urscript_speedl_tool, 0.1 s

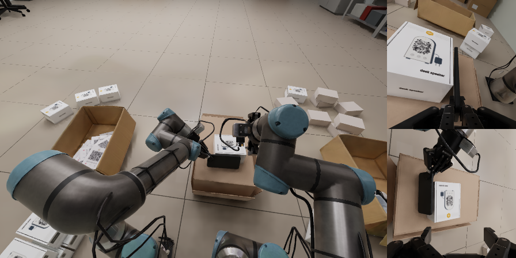R 219 502 442, 4 82 58, 4 -58 81, 87. L 94 714 485, 70 66 -29, -5 -36 -93, 10. Camera 948, 1 72 69, 100 -1 0

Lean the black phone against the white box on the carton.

speedl(in_tool([0.000, 0.000, 0.000, 0.00, 0.00, 0.00]), a=5) # right
rq_move(0) # right
speedl(in_tool([-0.003, -0.003, 0.006, 0.00, 0.00, 0.00]), a=5) # left
rq_move(254) # left
